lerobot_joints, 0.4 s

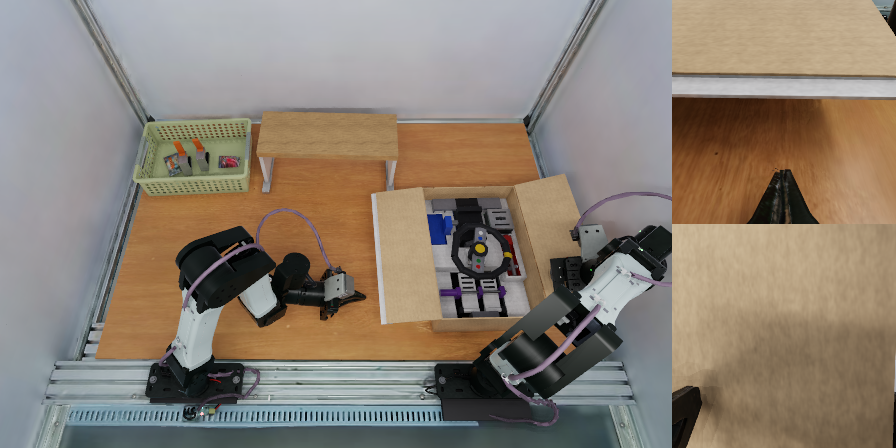R joints -54 74 52 -48 -14 -54, 200 -507 124, 40 -13 -91, 1 -99 15, 91. L joints -48 117 25 71 39 13, 177 -49 39, 2 -96 -28, -100 -2 1, 0. Camera -167 3 961, 50 0 -86, 0 -100 0
{"right_j1.pos": -53.7, "right_j2.pos": 73.5, "right_j3.pos": 52.4, "right_j4.pos": -48.0, "right_j5.pos": -14.3, "right_j6.pos": -53.7, "right_grip.pos": 98, "left_j1.pos": -48.0, "left_j2.pos": 117.3, "left_j3.pos": 24.7, "left_j4.pos": 71.4, "left_j5.pos": 38.9, "left_j6.pos": 13.2, "left_grip.pos": 0}

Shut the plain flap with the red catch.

{"right_j1.pos": -47.9, "right_j2.pos": 65.7, "right_j3.pos": 54.1, "right_j4.pos": -54.6, "right_j5.pos": -13.3, "right_j6.pos": -48.5, "right_grip.pos": 99, "left_j1.pos": -48.0, "left_j2.pos": 117.3, "left_j3.pos": 24.7, "left_j4.pos": 71.4, "left_j5.pos": 38.9, "left_j6.pos": 13.2, "left_grip.pos": 0}
